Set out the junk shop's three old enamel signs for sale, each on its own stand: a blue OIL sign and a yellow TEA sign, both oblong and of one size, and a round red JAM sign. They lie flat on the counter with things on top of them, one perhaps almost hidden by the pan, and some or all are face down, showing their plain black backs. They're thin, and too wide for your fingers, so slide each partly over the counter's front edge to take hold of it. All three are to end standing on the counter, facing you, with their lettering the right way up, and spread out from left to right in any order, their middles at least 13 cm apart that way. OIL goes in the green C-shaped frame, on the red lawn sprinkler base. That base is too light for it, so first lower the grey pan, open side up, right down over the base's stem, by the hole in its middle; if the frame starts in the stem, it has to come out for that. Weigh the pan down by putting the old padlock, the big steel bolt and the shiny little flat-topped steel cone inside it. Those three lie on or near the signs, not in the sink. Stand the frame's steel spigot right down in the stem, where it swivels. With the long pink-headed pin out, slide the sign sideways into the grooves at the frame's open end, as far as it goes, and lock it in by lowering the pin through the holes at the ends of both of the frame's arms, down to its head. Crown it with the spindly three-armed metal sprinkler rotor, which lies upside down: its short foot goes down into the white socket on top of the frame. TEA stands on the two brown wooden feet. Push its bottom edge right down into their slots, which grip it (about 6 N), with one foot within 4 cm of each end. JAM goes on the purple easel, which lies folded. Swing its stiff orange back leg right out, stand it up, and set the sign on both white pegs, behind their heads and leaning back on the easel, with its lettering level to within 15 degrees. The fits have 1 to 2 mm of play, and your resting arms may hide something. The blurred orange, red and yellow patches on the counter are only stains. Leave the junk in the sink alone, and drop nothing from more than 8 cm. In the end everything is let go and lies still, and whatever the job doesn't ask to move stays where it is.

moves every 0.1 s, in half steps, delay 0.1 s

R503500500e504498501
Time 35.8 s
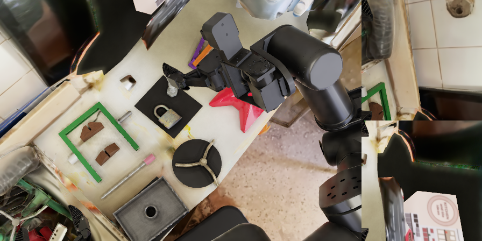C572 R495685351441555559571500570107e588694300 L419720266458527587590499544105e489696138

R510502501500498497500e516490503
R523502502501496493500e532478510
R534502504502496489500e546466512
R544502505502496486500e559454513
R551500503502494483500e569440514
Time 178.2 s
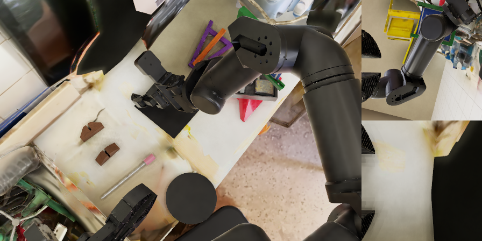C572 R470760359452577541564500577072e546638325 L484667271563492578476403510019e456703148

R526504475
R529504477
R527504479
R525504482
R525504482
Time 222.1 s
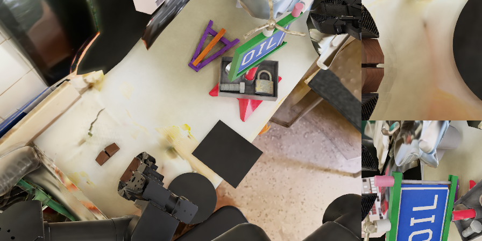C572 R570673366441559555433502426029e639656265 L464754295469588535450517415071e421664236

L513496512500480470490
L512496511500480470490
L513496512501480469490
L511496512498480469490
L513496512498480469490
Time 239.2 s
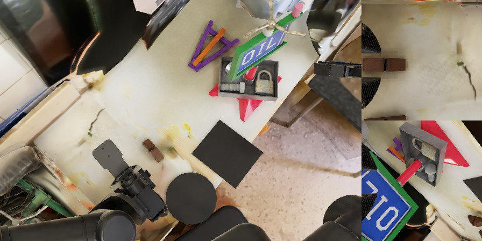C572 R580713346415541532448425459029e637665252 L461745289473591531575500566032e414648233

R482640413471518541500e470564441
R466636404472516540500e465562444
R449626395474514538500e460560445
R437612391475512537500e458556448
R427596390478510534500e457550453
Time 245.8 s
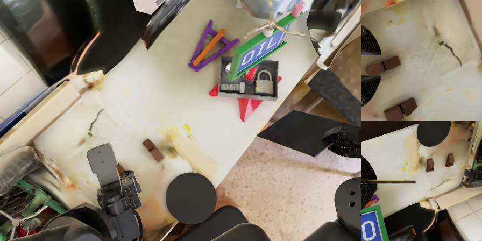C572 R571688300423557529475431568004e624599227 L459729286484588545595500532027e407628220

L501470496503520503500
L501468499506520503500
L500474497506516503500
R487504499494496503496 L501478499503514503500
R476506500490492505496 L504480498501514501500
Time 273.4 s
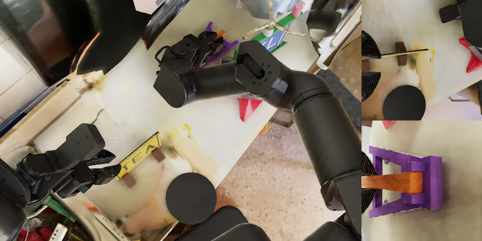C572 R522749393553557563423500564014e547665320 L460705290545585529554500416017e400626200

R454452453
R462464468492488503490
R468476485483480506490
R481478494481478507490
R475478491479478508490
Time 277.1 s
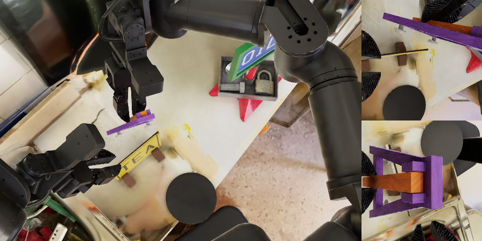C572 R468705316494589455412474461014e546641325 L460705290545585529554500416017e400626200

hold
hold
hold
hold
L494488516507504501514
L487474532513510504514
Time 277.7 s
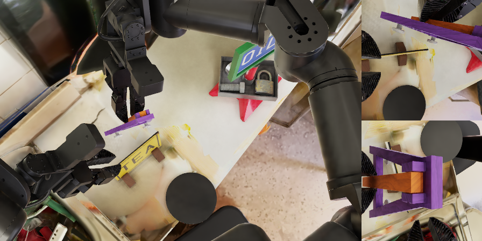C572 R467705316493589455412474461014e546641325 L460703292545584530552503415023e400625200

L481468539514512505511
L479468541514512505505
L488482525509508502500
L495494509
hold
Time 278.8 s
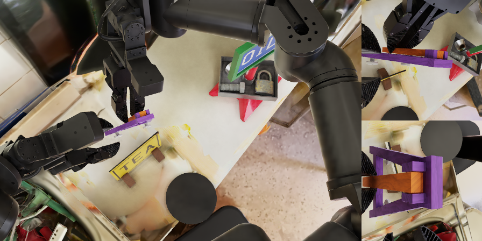C572 R467705316493589455412474461014e546641325 L465685304547578541533527410031e402622201

L507486504506504503500
hold
hold
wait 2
L503502500
L506504500503498500500
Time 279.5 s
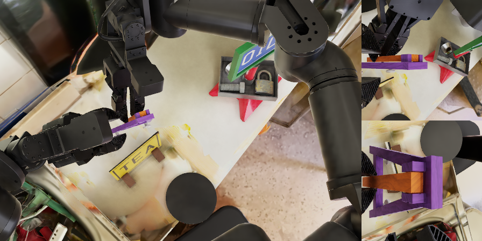C572 R467705316493589455412474461014e546641325 L465684305546578542532530410031e402620203

L512516505
L516524509
L518526510
L513522509
L509518508
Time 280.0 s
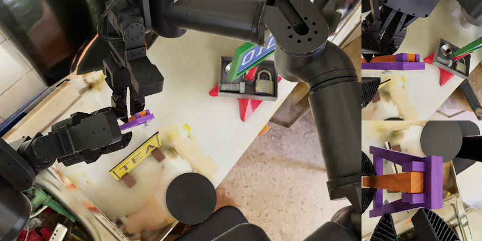C572 R467705316493589455412474461014e546641325 L468688307546577543533530410031e403621205

L507516507
L507514507
L509514505
L509514505
L504510504
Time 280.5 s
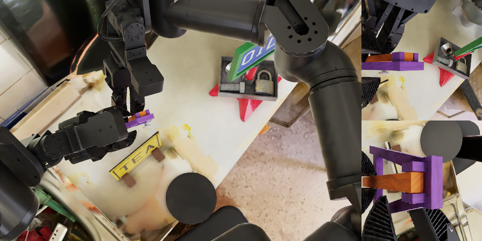C572 R467705316493589455412474461014e546641325 L470691308546577543533530410031e403622207

L503506503500500500469
L501502501500500500469
L501502499499500501477
L500502500500500500490
L501502501500500500490
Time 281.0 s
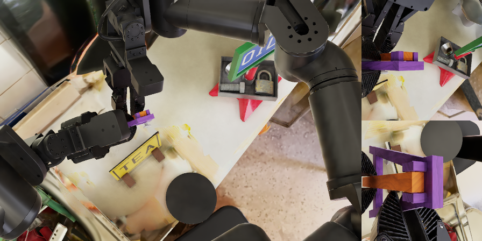C572 R467705316493589455412474461014e548640325 L470692309546578543533530410010e403622208

L500502500500500500490
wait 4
R495494512510502507490
R493490523522506512490
R495488520519506509490
R495484520522506509490
R493482526527508511490
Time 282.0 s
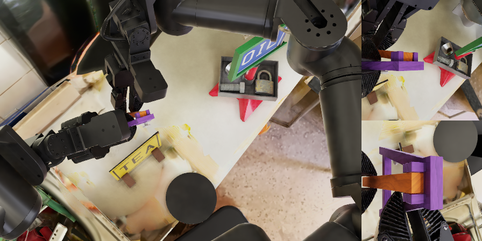C572 R466704320486594469412473461014e553636326 L470692309546578543533530410010e403622208

R494476527530508514490
R496474526532510515490
R496472526532510515490
R497472524530508514490
R498472523530508514490
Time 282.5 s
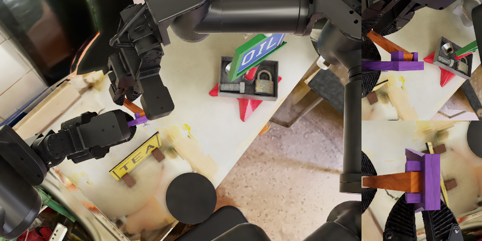C572 R464698328471596500412473461014e566629327 L470692309546578543533530410010e403622208

R500470521532508515490
R499468518532508515490
R501468517531510517490
R500480508518506510490
R501492501
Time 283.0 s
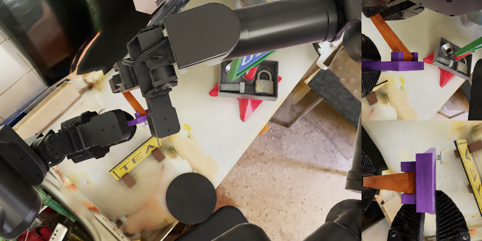C572 R465692331462590522412473460014e573627326 L470691309546577543532531411010e403622208

R499494501
R497494503
R497494503
R497494503
R497496503
R497496503
R499496501
R499496501500500500516 L499504499
R499498501500500500516 L499504499
R499498501500500500514 L499504499
R504508498500500497507
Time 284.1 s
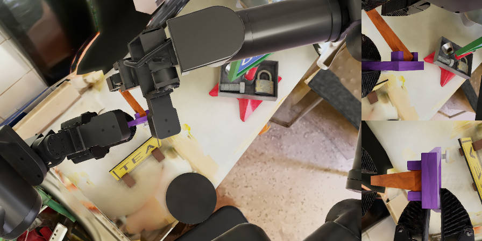C572 R464690332461589523413472460025e574626326 L470692309546578543533530410010e403622208

R504508498
R504508498
R501506499
hold
R517466491
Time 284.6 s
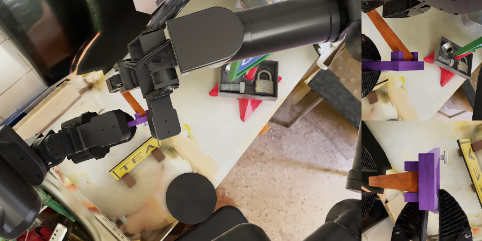C572 R464691331462590523412473460026e574626326 L470692309546578543533530410010e403622208

R532428483
R518438489
R503472497
hold
hold
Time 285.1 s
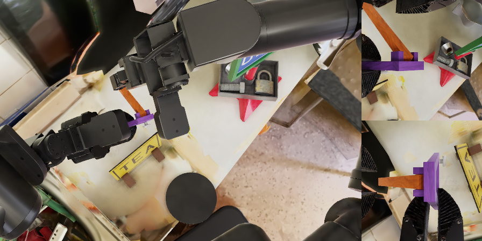C572 R468683329462590523412473460026e579624325 L470692309546578543533530410010e403622208

hold
R503502503e508502500
R511510515502500504500e523510499
R524524530503500508500e544520496
R542540540503500511500e565530491
R559554545505500513500e580536483
R576566542505500513500e595542473
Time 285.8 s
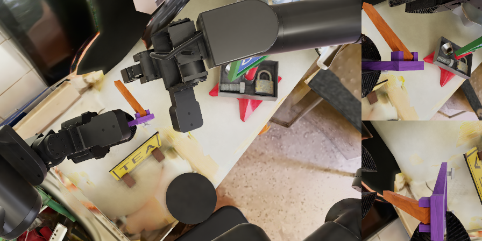C572 R477690339453584527416466458026e593630321 L470692309546578543533530410010e403622208

R589576532503498511500e603546461
R600584518503498511500e611548446
R609588499503496511500e614548428
R616592473502494510500e613544411
R619590452498492509500e608538396
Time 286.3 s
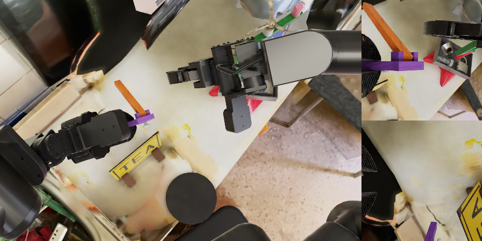C572 R499707341443577529421460453026e616639307 L470692309546578543533530410010e403622208

R615584429496492507500e599528382
R609574412496492507500e587524371
R594562396495492509500e574518365
R585552391493492507500e557506365
R572542387492492506500e542500368
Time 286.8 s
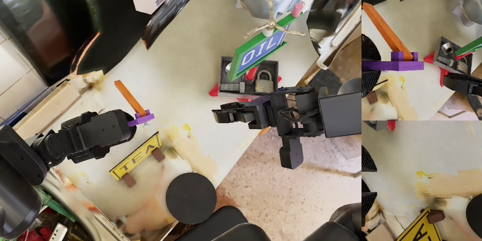C572 R524724320435573523429454446026e636645277 L470692309546578543533530410010e403622208

R561532394492494503500e528496377
R546522401492496503500e516492387
R534514415493496505500e508488402
R525510428494496503500e500488419
R517506448e498490439
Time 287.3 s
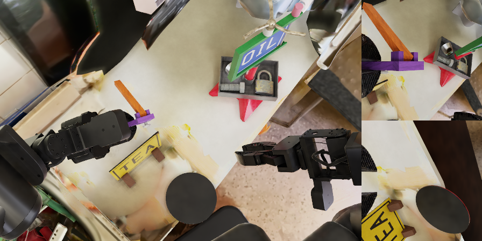C572 R536729298432572516434449445026e641644251 L470692309546578543533530410010e403622208

R510502468497500503500e498494463
R502500486e499496486
R501502496
hold
hold
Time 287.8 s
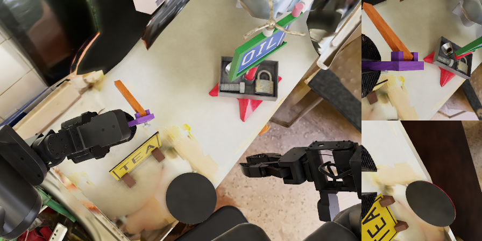C572 R537730294431571515434448445026e641643245 L470692309546578543533530410010e403623210

hold
L499502504499498499490e500502506
L501510517496496496490e504510517
L502520534493494493490e506522535
L502532548489492488490e510536549
L507542561486490482490e514550559
L512554567483488480490e523562567
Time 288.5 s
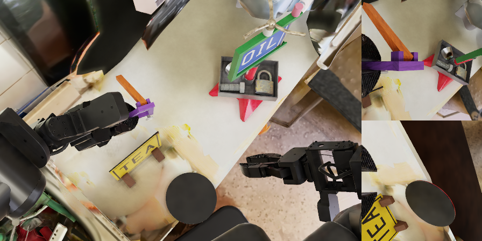C572 R537730294431571515435448445026e641642245 L471697318550577540540521411010e406630218

L522562568482486475490e530572571
L529572567479484473490e537582569
L536580562477482469490e544590564
L541584553476482467490e551592557
L543586542476482467490e555590547
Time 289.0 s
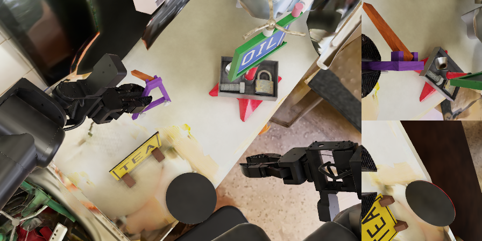C572 R537730294431571515435448445026e641642245 L479715334563569534553493415010e415648233

L545582530477482469490e554584538
L545576519477484471490e552574529
L539566511479488476490e548562522
L530550506485490481490e537546512
L516532503491492489490e520528505
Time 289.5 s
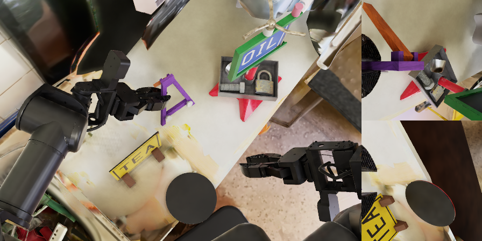C572 R537730294431571515435448445026e641642245 L489732339574560531558466426010e426664241

L506514500497496494490e507510501
hold
hold
hold
hold
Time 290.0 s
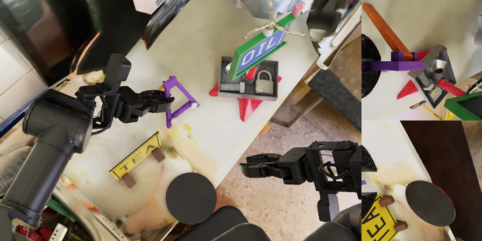C572 R537730294431571515435448445026e641642245 L490733339575558532558464427010e428667241

hold
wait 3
L500520500
L500542500501498501490
L503538497500500503515
L504516496499500501515
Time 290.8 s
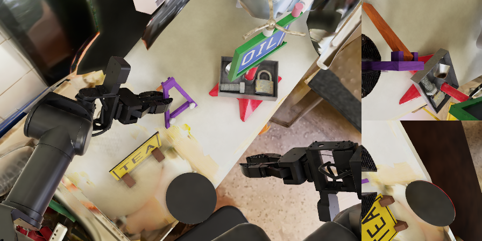C572 R537730294431571515435448445026e641642245 L489739339574559533560465428011e429668241

L504500501500500500513
L501500501500500500506
hold
hold
hold
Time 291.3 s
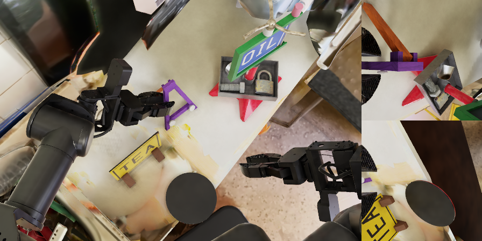C572 R537730294431571515435448445026e641642245 L489738339574559532559465427024e428668240

hold
L485486492
L470474486
L461470486
L468474487
L470446476
L466414463
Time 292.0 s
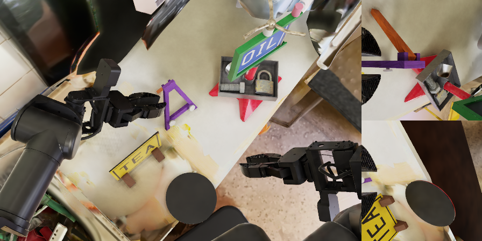C572 R537730294431571515435448445026e641642245 L483732334574559532559464428024e422664236

L461392462
L465392461
L480436477
L491476495
hold
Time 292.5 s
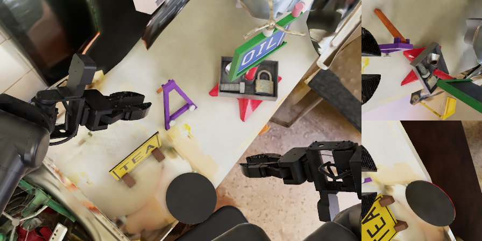C572 R537730294431571515435448445026e641642246 L476713328574559533559465427024e412656229

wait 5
R500500497497498500500e502496510
R497504492490498505500e503486527
R497512489483496509500e503476551
R498518482474496514500e499468575
R496524480468496517500e493468597
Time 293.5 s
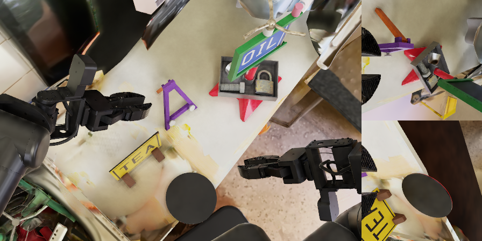C572 R535731291425566505440437450026e641639255 L476713328574559533559465428024e412656228

R495530482464496522500e486476614
R491536486463498523500e474490627
R490544491463502526500e463510631
R485552492465506527500e450534627
R485564489467508527500e442560615
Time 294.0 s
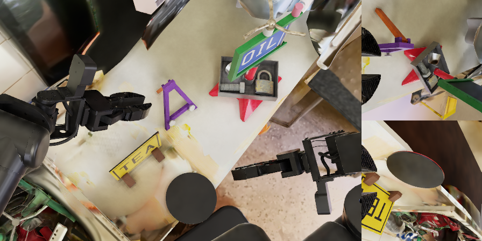C572 R530738290411544489460412474026e634641283 L476713328574559533559465428024e412656228

R484568482472508528500e437584597
R484572472476510530500e436602571
R487572461480512528500e437614546
R490568448484512526500e443616521
R494560441487512523500e450612498
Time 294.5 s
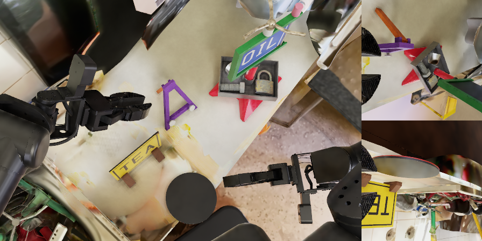C572 R525752284401514492486401494026e620662299 L476713328574559533559465428024e412656228

R497552438490512520500e459600482
R497538444494510516500e468582473
R499528453496508513500e477560474
R500516473499504507500e486536482
R499508489e495514493
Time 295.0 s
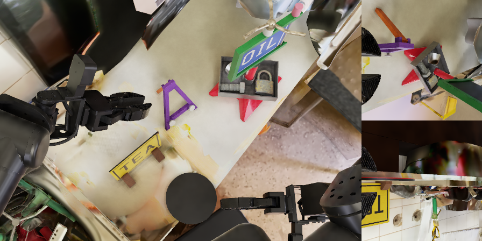C572 R525760272400500499500400500026e612680297 L476713328574559533559465428024e412656228

hold
hold
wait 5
R489500501
R476500500
R474498498
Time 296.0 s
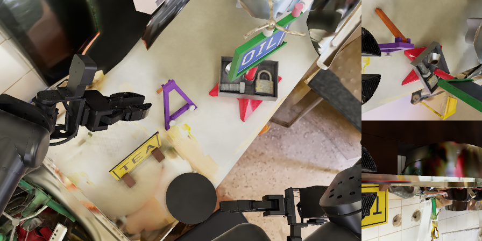C572 R523761272400501499499400500026e611682296 L476713328574559533559465428024e412656228

R473496500
R472498501
R466498502
R466498502
R476498500
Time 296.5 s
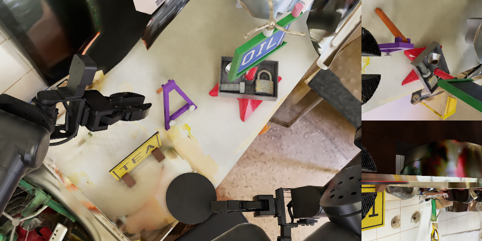C572 R516761272400501499499400500026e609683296 L476713328574559533559465428024e412656228

R489496501499502501473
R497498500500502500473
R499498499500500500480
hold
hold
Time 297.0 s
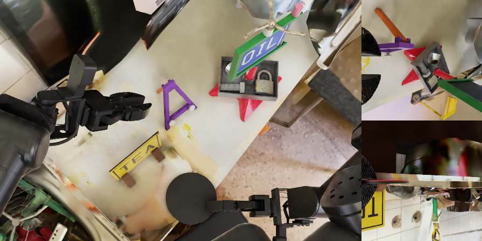C572 R515760272400500500500400500004e609682297 L476713328574559533559465428024e412656228

hold
R500460500
R500420500
R516400509489500498496
R528400514477498493496
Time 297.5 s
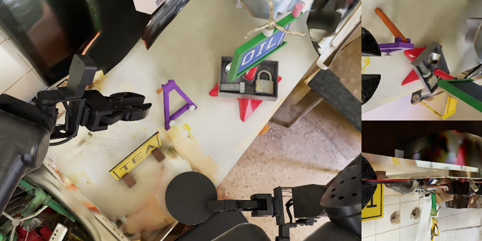C572 R516748272400501499499400503004e615673297 L476713328574559533559465428024e412656228

R536400519474496490496
R534398520475496491496
R532398521475496491496
R532398524477498493496
R532398524478498491496
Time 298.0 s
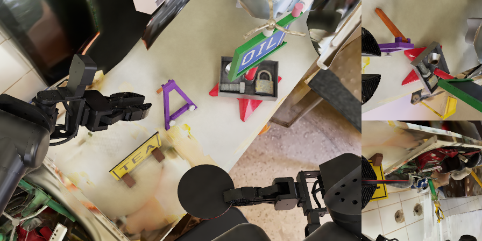C572 R525724275401510494489404527004e628644293 L476713328574559533559465428024e412656228

R534400522478496491496
R532400524477496493496
R534402522478496491496
R519440515488498495496
R506480508
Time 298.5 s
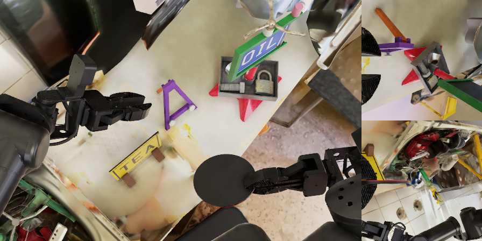C572 R533702279402516488481412544004e634622280 L476713328574559533559465428024e412655229

hold
hold
L504488498504506501500e500492503
L515454495513522509500e499466510
L526412486524544521500e499430518
L532384470531564534500e504398522
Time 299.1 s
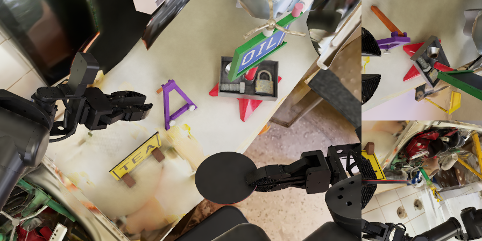C572 R533702279402516488481413544004e634620279 L479701325574563522544479413024e413645230

L524384446529576545500e511376518
L502402426523578556500e516368509
L478420418516572563500e523370499
L458436421507562563500e526384492
L452450437503546554500e526408489
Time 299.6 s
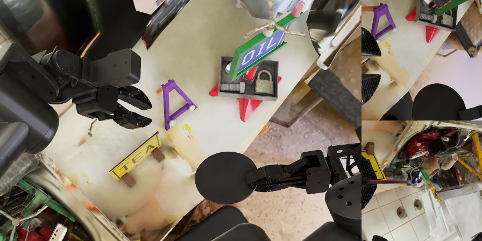C572 R533702279402516488481413545004e634620279 L477681307545589495491499400024e415622231

L464470462500528535500e518442492
L484488485499510516500e508476497
L497500497
hold
hold
